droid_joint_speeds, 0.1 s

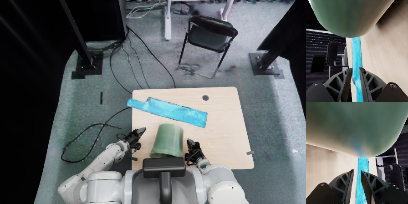R joints -136 -57 78 -104 -57 1 -12, 259 -206 89, 83 27 -49, 53 -11 84, 12. L joints 92 -47 -41 -82 59 -12 19, 347 83 85, 62 -70 -35, -33 17 -93, 12. Camera 21 32 1316, 39 -1 -92, -3 -100 0

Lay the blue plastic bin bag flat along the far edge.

[0.30, -0.09, 0.09, -0.19, 0.16, 0.57, 0.86, 0.69, -0.31, -0.05, -0.17, -0.26, -0.47, 0.42, -1.36, 0.69]
